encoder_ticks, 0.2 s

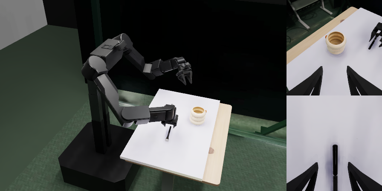R joints -56 24 65 -64 -49 61 67, 589 -105 41, -3 22 -98, 100 10 0, 55. L joints 33 -25 -8 94 51 -28 -75, 632 183 222, 56 -56 -61, -71 -71 0, 44. Torso joints 100. Base. Camera 915 -1474 1242, -29 77 -56, 94 35 0
1415,2319,2782,1318,1489,2737,2811,55,2420,1762,1953,3121,2624,1727,1197,44,100,0,0,2048

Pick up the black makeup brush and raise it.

1415,2317,2782,1323,1503,2737,2801,56,2420,1762,1953,3121,2624,1727,1197,44,100,0,0,2048
